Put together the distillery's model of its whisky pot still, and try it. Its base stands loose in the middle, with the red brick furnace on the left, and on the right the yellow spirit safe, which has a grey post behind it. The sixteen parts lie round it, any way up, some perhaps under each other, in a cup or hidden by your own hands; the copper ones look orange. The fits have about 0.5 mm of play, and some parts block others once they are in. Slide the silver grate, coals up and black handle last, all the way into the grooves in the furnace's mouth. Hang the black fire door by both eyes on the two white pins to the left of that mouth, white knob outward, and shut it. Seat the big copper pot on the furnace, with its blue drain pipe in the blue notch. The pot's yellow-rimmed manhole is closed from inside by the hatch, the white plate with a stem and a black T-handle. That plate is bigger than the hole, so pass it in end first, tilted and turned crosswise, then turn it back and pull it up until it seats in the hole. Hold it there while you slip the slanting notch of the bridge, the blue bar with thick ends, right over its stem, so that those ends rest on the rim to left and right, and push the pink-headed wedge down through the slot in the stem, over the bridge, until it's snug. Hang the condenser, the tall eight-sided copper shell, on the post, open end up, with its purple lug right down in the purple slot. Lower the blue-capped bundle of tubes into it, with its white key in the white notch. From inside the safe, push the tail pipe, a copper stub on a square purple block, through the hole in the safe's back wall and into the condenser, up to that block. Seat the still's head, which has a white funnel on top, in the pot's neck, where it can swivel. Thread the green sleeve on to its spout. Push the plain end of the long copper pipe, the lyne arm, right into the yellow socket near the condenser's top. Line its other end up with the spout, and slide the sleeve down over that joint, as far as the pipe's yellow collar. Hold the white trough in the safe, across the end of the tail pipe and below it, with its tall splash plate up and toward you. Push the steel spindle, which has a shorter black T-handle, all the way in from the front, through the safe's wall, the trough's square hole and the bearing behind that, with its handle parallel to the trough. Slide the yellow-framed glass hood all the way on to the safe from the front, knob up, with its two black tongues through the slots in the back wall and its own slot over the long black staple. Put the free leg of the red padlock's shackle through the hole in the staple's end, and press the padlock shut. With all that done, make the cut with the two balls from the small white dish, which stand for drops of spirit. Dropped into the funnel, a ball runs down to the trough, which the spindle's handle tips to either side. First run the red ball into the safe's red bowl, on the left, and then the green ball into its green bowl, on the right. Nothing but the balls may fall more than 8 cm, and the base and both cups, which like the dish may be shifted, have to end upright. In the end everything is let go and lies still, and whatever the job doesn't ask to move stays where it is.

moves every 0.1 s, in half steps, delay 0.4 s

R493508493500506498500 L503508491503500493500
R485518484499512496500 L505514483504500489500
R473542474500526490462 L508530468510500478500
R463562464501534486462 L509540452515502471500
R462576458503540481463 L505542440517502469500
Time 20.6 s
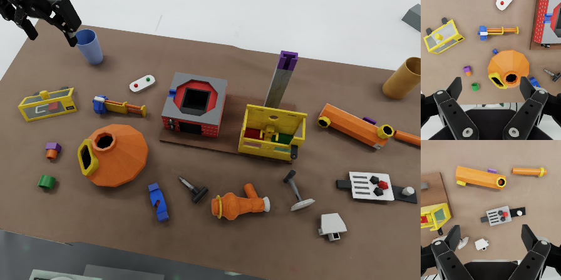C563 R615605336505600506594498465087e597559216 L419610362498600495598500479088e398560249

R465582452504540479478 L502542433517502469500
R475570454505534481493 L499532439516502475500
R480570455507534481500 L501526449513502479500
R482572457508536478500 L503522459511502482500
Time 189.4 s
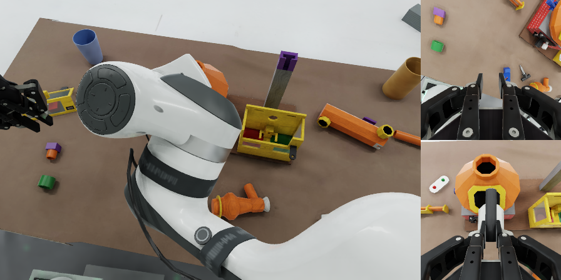C563 R486630338512581557598501479017e568566222 L418622319524597506591475534027e345580211

R489504508
R491500506
R495496505
R497494505
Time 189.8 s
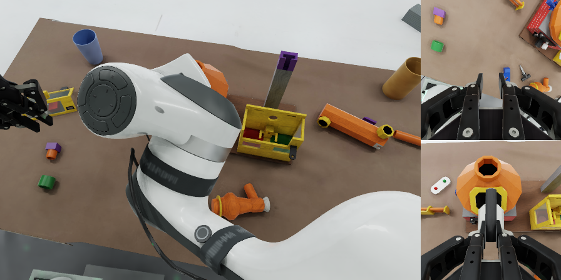C563 R485631339511581558598501480017e567567223 L418622319524597506591475534027e345580211

R499494504
R500496502
hold
hold
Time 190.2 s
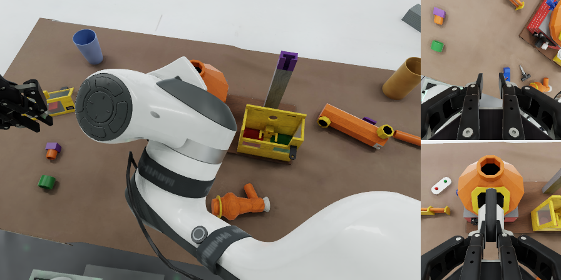C563 R484632340511580559598501480017e566567223 L418622319524597506591475534027e345580211

hold
hold
hold
hold
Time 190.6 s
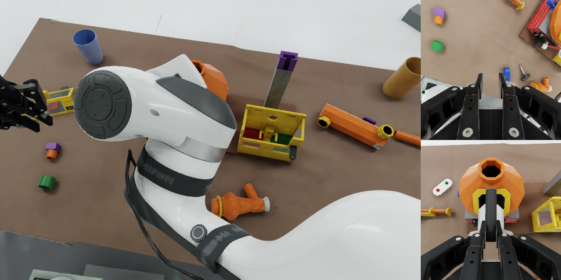C563 R484631340511580560598501480017e566567223 L418621318525597506591475534027e345580211

hold
R502502502
R503504506
R504508509500498498490
R504512513
R503510514
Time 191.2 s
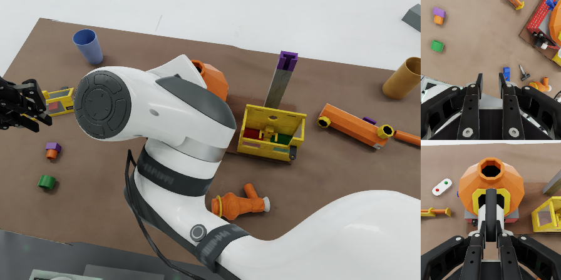C563 R484631340511580559598501480017e566567223 L418621318525597506591474534027e345580211

R503510516
R501508518
R501506516
R501506516
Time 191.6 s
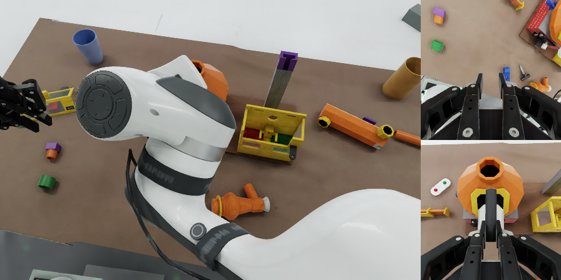C563 R484632341512580559598500479017e566567223 L418621318525597506591475534027e345580211

R501506516
R501504514
R499502514
R498502513
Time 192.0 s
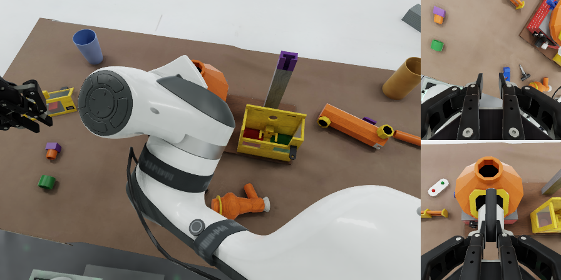C563 R485634342513580559598500479017e565568224 L418621318525597506591475534027e345580211

R496500511502494502490
R498500511502494502490
R497500509
R499502506
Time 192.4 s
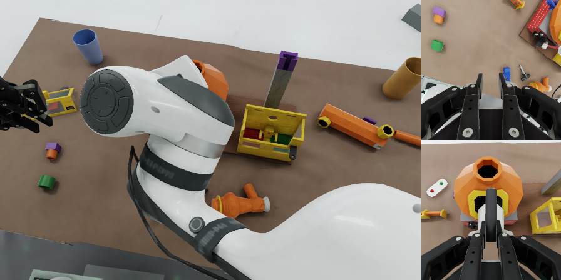C563 R485634343513580559598500478017e565568225 L418622318525597506591475534027e345580211

R501504504
hold
R501502496
R501502494
R501502494
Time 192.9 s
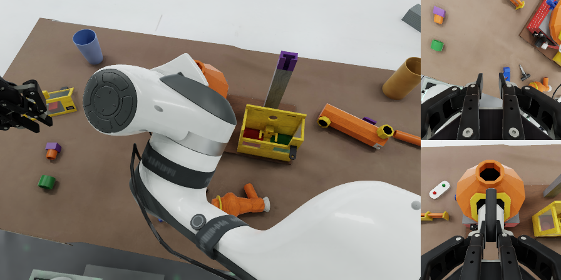C563 R485634344512579560598501480017e565568225 L418621318525597506591475534027e345580211

R501502494
R503500495
R504500497
R504498497
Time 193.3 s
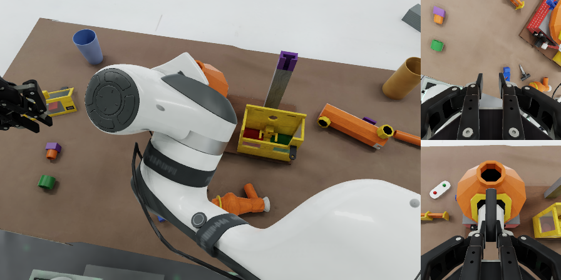C563 R485634345511579560598500481017e565569225 L418621318525597506591475534027e345580211

R504498497
R504498497
R503498495
R503496495
R501496496
R502496498
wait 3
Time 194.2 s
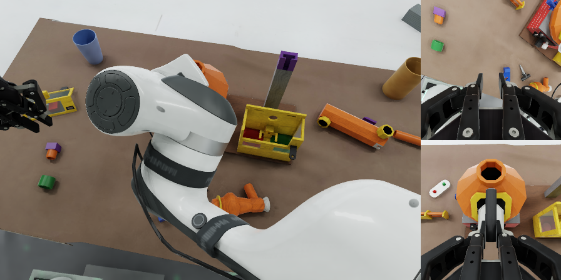C563 R485635344511579560598500481017e565569225 L418621318525597506591475534027e345580211

hold
R501500504
R502500510
R503500516
